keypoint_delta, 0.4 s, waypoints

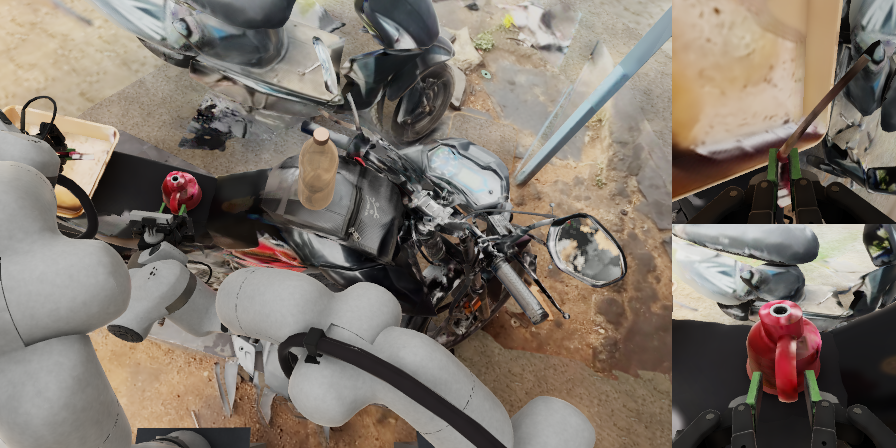R -361 1025 477, 2 38 92, 100 7 -5, 42. L -589 938 575, 4 85 53, 16 -53 83, 13. Camera 1928, 2 92 40, 100 -2 0

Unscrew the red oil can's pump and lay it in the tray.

R502477467477498502528500497 L449548515504497502507486525
